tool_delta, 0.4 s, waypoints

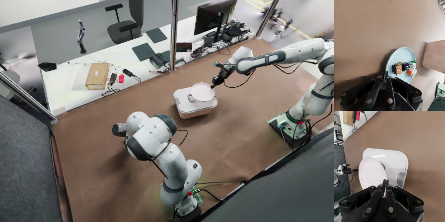R 359 1001 824, -48 84 -23, 77 54 36, 3. L -152 1213 519, 46 84 28, 69 -54 48, 2. Camera 1243, 0 86 52, 100 0 0

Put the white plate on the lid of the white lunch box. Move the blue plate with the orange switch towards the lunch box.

R511458538502502501497 L516498507498503501498
